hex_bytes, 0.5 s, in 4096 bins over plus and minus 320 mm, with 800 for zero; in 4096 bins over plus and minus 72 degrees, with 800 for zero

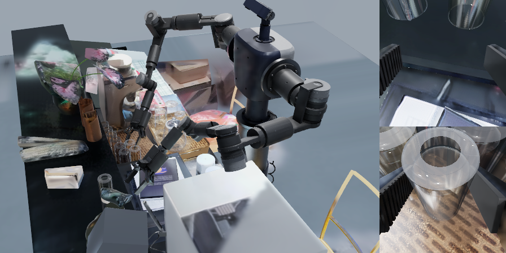R -298 1286 1703, -31 64 -70, -91 0 41, 51. L -233 1149 1248, -63 64 -43, -55 2 83, 74. Camera 1382, 0 56 83, 100 0 0

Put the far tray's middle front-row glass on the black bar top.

8F87F06C97E67BB80D8B2800800800800800800000
